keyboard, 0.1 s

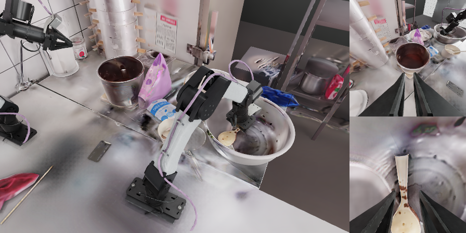R 297 751 684, 26 94 21, 64 -1 -77, 44. L -412 473 869, 81 48 32, 38 -1 -93, 15. Camera 783, 1 71 70, 100 -2 0

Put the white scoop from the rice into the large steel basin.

L> x1
